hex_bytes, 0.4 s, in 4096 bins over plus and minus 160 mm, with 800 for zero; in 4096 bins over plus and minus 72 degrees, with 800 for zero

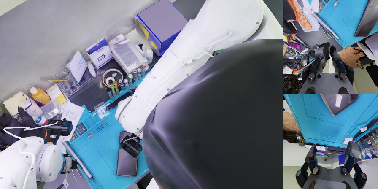R 25 816 170, 14 97 18, -82 1 58, 96. L -231 762 13, 0 100 0, 100 0 -6, 0. Camera 906, 0 95 30, 100 0 0

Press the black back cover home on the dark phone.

88582081E7F981D7C2343800800800800800800FFF
